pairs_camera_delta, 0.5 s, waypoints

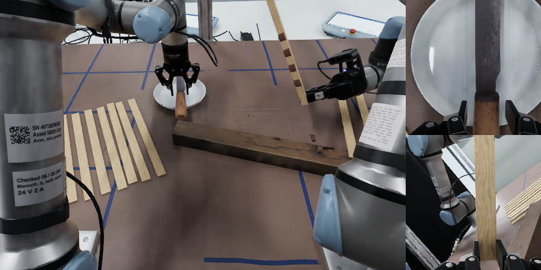R 270 -96 714, -89 30 -33, -36 -6 93, 23. L -75 -143 907, 3 73 69, 100 -8 4, 45. Camera 601, -3 -70 -71

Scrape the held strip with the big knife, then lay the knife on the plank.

R: position x=+0 y=-1 z=+0 rotation rx=-0.1 ry=-0.3 rz=+0.2 grip=-23 | L: position x=+1 y=+8 z=+8 rotation rx=+0.3 ry=+0.3 rz=+0.1 grip=-39
